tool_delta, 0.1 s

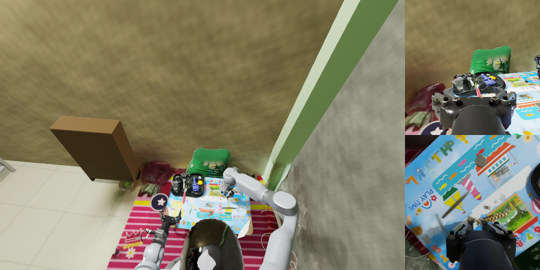R 209 1237 585, 3 100 1, -72 2 69, 17. L -157 1149 475, 21 27 94, 98 2 -22, 97. Camera 1274, 2 71 70, 100 -3 0

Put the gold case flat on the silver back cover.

R463500499499500501499
